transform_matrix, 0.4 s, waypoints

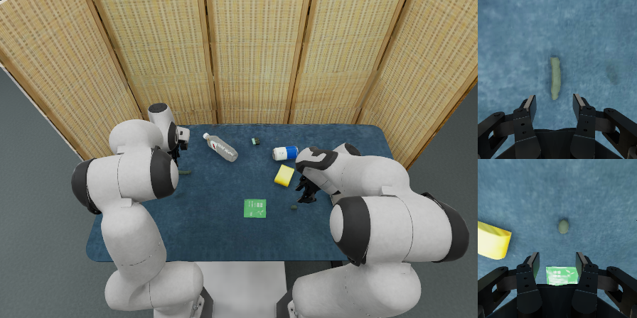R 407 -215 116, -2 36 -93, -100 -4 1, 47. L 563 341 116, -1 0 -100, -100 -5 1, 47. Camera -114 12 1111, 57 3 -82, 5 -100 -1
right matrix: 0.030 -0.999 -0.022 0.407 -0.932 -0.036 0.361 -0.215 -0.362 0.009 -0.932 0.116; gripper: 0.047
left matrix: 0.046 -0.999 -0.006 0.563 -0.999 -0.046 -0.002 0.341 0.002 0.006 -1.000 0.116; gripper: 0.047

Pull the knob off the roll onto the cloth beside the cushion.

right matrix: 0.032 -0.999 -0.020 0.405 -0.932 -0.037 0.360 -0.213 -0.361 0.007 -0.933 0.118
left matrix: 0.045 -0.999 -0.005 0.561 -0.999 -0.045 -0.001 0.341 0.001 0.005 -1.000 0.118; gripper: 0.046
